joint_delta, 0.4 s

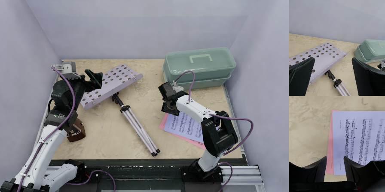R joints 28 99 67 -40 17 43, 326 -168 61, 39 -13 -91, -32 -95 0, 43. L joints -14 60 59 -2 -5 -20, 369 215 351, 98 -16 -8, -12 -94 33, 88. Camera -112 -15 977, 51 -1 -86, -1 -100 0

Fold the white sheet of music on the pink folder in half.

R494504499501499505499
